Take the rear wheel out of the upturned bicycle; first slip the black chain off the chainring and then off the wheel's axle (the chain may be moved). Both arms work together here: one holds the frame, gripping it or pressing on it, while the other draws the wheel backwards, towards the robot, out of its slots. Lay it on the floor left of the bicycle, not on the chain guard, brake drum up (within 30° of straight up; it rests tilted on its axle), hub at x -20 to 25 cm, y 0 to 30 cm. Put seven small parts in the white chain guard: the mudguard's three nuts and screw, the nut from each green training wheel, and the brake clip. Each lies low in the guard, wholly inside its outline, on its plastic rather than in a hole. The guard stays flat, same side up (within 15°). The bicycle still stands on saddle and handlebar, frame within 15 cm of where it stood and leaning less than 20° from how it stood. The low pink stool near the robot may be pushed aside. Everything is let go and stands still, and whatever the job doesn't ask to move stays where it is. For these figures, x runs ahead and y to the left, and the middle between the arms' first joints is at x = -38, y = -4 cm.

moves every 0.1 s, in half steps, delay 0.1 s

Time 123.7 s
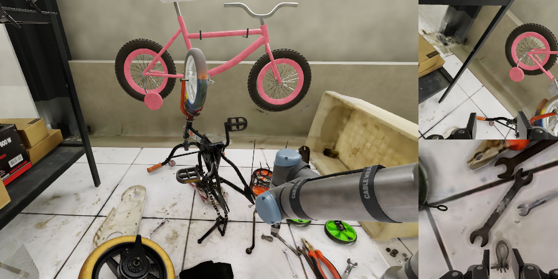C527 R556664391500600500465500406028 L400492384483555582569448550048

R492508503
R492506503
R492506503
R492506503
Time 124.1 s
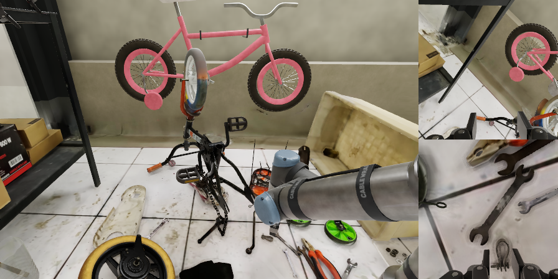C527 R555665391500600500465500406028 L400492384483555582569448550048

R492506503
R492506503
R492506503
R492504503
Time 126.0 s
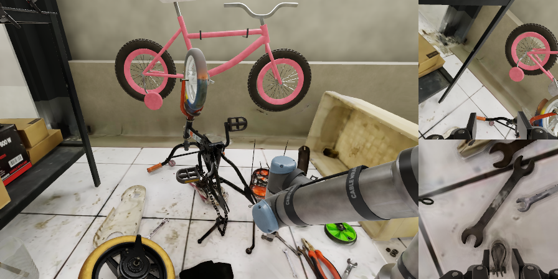C527 R553670390500600500465500406028 L400492384483555582569448550048

R500518500
R500512500
R500506500
hold
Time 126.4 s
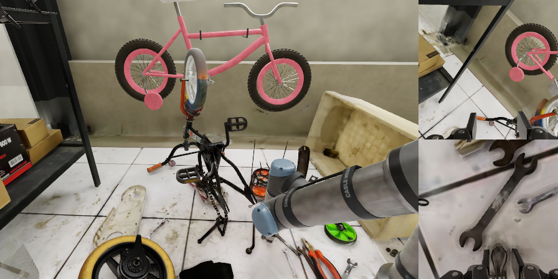C527 R553672390500600500465500406028 L400492384483555582569448550048

R500502500500500500472
R500502500500500500472
R500502500500500500472
hold
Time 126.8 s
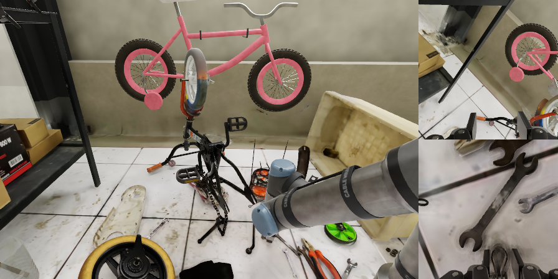C527 R553673390500600500465500406022 L400492384483555582569448550048

R500500498500500500483
R500500498500500500483
R500500498500500500483
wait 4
R500470498
R500440498
R487404488500488500490
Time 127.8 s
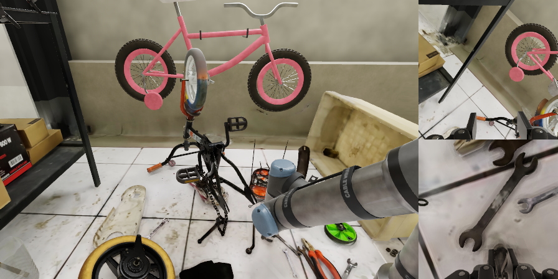C527 R553672390500600500465500406017 L400492384483555582569448550048

R476376483504478501490
R460366468506462501490
R447362457508450499490
R440362450508442499490
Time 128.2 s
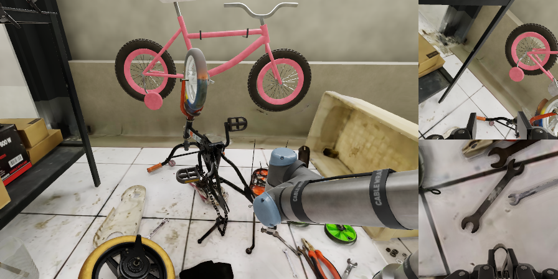C527 R550659388500600501472501404017 L400492384483555582569448550048

R435364445510438499490
R433366443510436499490
R431366442510434501490
R431366440510434501490
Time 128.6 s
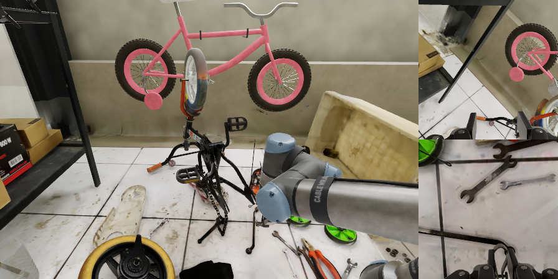C527 R543643382499600505497505400017 L400492384483555582569448550048

R431366440510434501490
R431366440510434499490
R431366440510434499490
R439378445510440499490
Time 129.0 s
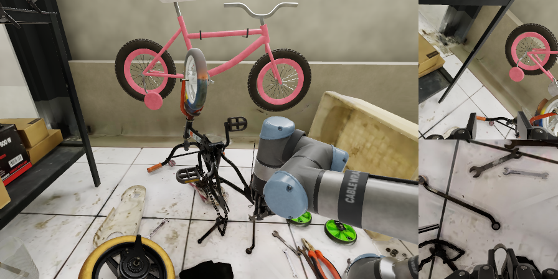C527 R534627375497600508525509403017 L400492384483555582569448550048

R446390452510446501490
R462422465506462501490
R477448479504474501490
R487470488502486500490
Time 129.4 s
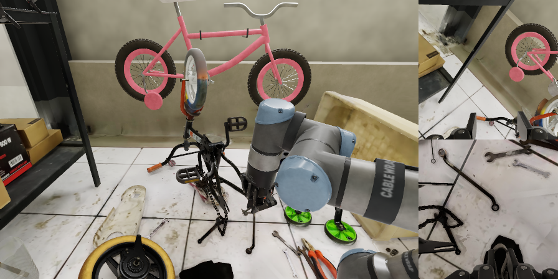C527 R527614369495599511545512412017 L400492384483555582569448550048

R495484493502492500490
R498492498
R498496498
hold
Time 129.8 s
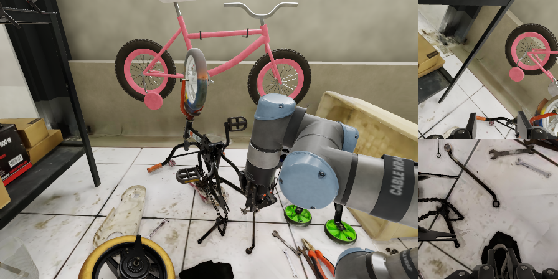C527 R526612368494599511549513414017 L400492384483555582569448550048

hold
R494496503
R472492514500494500490
R439486530502486500490
R394480550502474500490
R349480571504464501490
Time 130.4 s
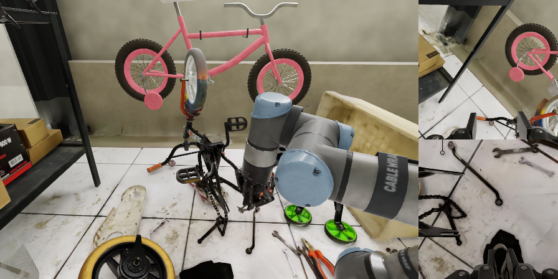C527 R523611369494599512552513415017 L400492384483555582569448550048

R305486589506454501490
R264500606506446501490
R307504585506456501490
R282522592506452501490
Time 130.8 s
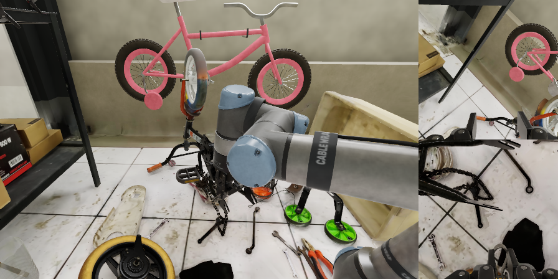C527 R502609379492599512566515426017 L400492384483555582569448550048

R259546597508446501490
R304542577506458501490
R273568583508450501490
R252596586508446501490
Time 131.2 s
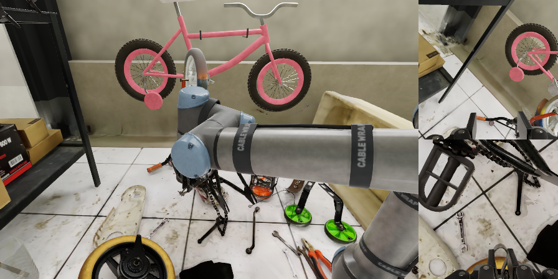C527 R476613390489599513579517441017 L400492384483555582569448550048

R299584568506456501490
R279610571508450501490
R271636568508448501490
R319614553508458501490
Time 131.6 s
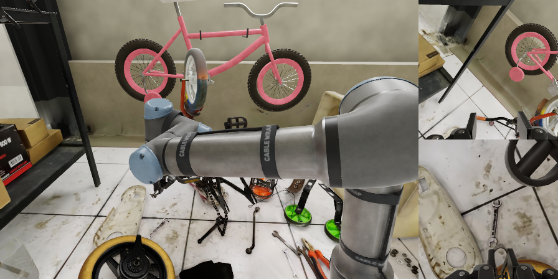C527 R449624399486598514589518459017 L400492384483555582569448550048

R312638550508456501490
R315652544508456501490
R317666540508454499490
R330668534508456499490
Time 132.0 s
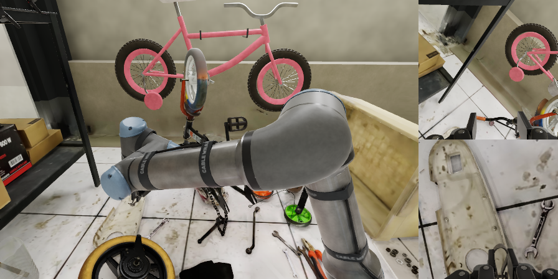C527 R426640405483598514595520477017 L400492384483555582569448550048

R357650527508462499490
R397616519506472501490
R434578511504480501490
R463546507502488500490
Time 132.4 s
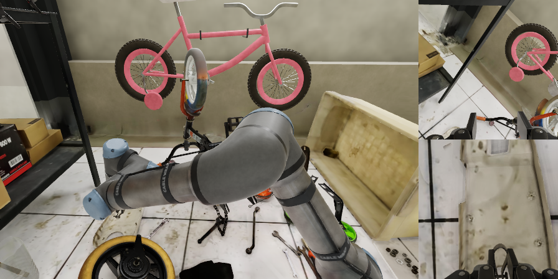C527 R408658409481597514598520493017 L400492384483555582569448550048

R479524503500494500490
R490512501
R494506501
hold
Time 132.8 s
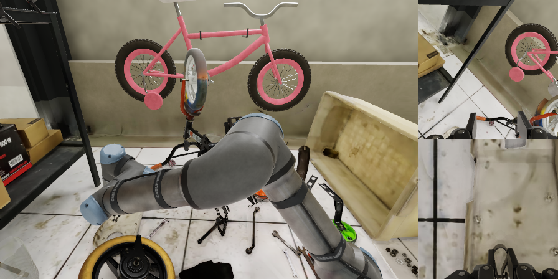C527 R404662410481597514598520497017 L400492384483555582569448550048

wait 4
R498510502
R497520504
R496526503
R495530505
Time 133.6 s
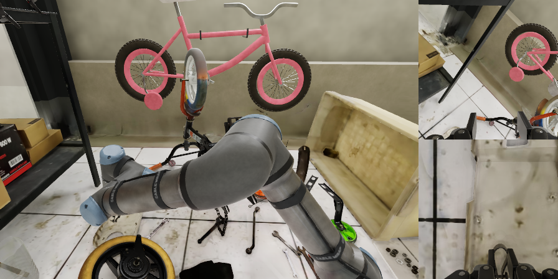C527 R404663410481597514598520497017 L400492384483555582569448550048

R495530505
R495528505
R495526505
R495524505
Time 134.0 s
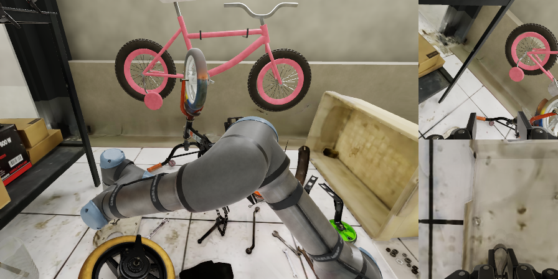C527 R403667410481597513598520497017 L400492384483555582569448550048

R497516506
R497510504
R499506504502500500514
R499502504502500500508
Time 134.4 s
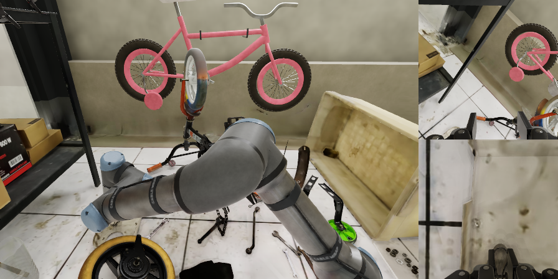C527 R403669410481597513598520497017 L400492384483555582569448550048

R500500502502500500508
R502500502500500500508
hold
hold
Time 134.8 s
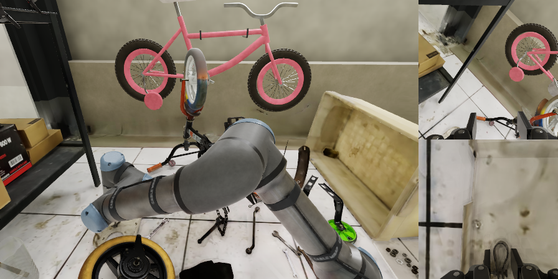C527 R403669411481597514598520497026 L400492384483555582569448550048

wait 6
R511472495
R522444489
R557416479498500498500
R589394471497498496500
R618388465497498494500
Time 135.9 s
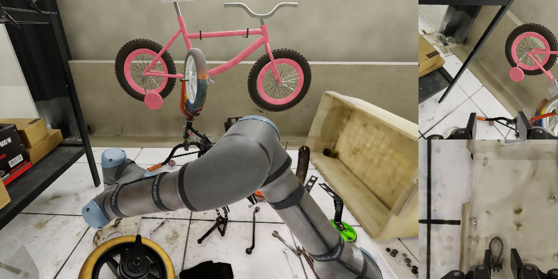C527 R406664410481597513598519497025 L400492384483555582569448550048

R638386462495496491500
R611412468497496494500
R617414467495496493500
R624412466495496493500
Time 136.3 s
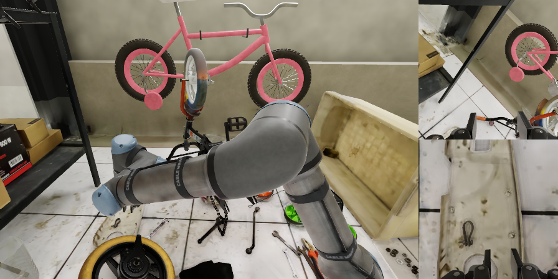C527 R420652406484598511599516498025 L400492384483555582569448550048

R638404464493496491500
R649396459493496491500
R617418469495498493500
R621416468495498493500
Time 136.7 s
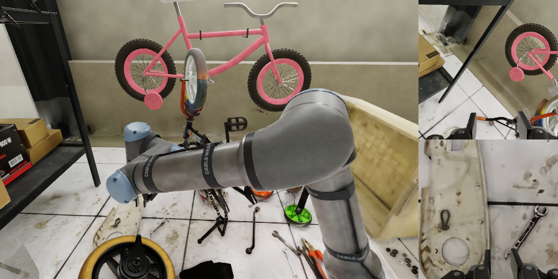C527 R433642402487599509599513499025 L400492384483555582569448550048

R626414466495498491500
R638406462495496491500
R649398459493496491500
R617420467495496493500
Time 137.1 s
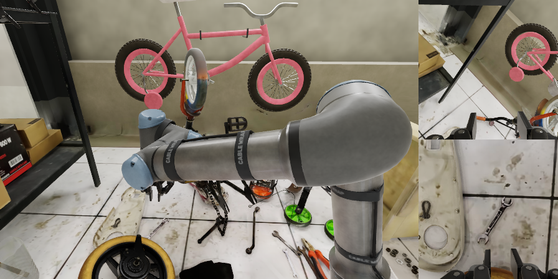C527 R450630398490599506600510500025 L400492384483555582569448550048

R619418467495496493500
R626414466495496491500
R638406464495496491500
R649398459493496491500
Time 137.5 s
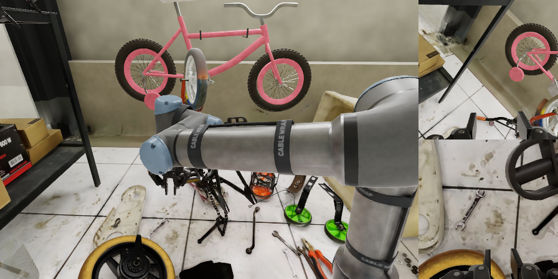C527 R466620394494600504600506501025 L400492384483555582569448550048

R617420467495498493500
R605428472495498493500
R594436474497498494500
R569452481
